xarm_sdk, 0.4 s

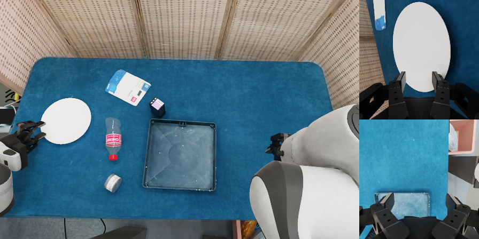R 331 -242 301, 1 0 -100, -100 -2 -1, 85. L 441 552 66, 72 -22 -66, -63 19 -75, 44. Camera 216 -14 875, 37 4 -93, 10 -99 0
right.set_servo_cartesian([331.5, -241.8, 301.2, -179.6, 0.0, -89.0])
right.set_gripper_position(850)
left.set_servo_cartesian([440.8, 552.2, 66.3, -131.1, 0.0, -107.1])
left.set_gripper_position(443)

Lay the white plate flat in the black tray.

left.set_servo_cartesian([384.3, 544.3, 56.2, -132.1, -0.1, -111.7])
left.set_gripper_position(235)
